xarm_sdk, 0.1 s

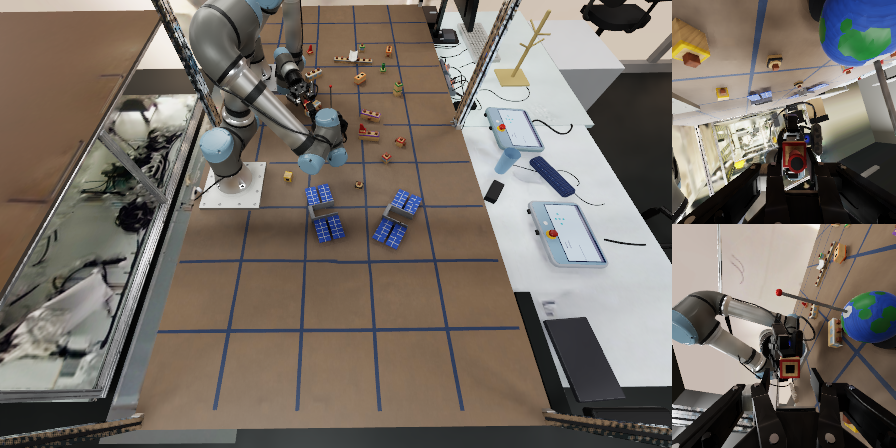R 328 -133 190, -34 94 -9, 26 0 -97, 56. L 311 -93 189, 41 -90 -16, 90 37 24, 31. Camera 434 -1131 991, -1 49 -87, 100 -1 -1
right.set_servo_cartesian([328.0, -132.8, 190.4, -95.3, -14.2, 21.4])
right.set_gripper_position(539)
left.set_servo_cartesian([311.3, -92.6, 188.7, 124.1, 73.1, 57.5])
left.set_gripper_position(301)

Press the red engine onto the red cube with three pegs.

right.set_servo_cartesian([330.0, -137.3, 190.3, -95.2, -14.1, 21.4])
right.set_gripper_position(540)
left.set_servo_cartesian([311.2, -92.6, 188.7, 124.1, 73.1, 57.5])
left.set_gripper_position(0)
